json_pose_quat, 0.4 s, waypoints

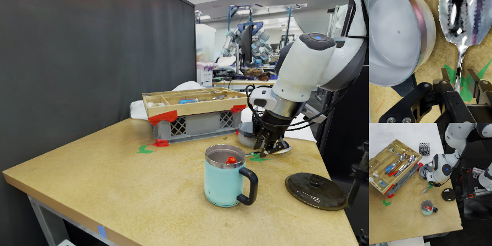R 467 24 21, 29 -20 -94, -79 51 -35, 29. Camera 326 580 313, 60 -72 -34, -78 -63 -4
{"arm": {"position": [0.467, 0.024, 0.021], "rotation": [0.082, -0.469, 0.865, -0.159], "gripper": 0.029}}

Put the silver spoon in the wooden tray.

{"arm": {"position": [0.466, 0.027, 0.022], "rotation": [0.085, -0.468, 0.866, -0.151], "gripper": 0.030}}
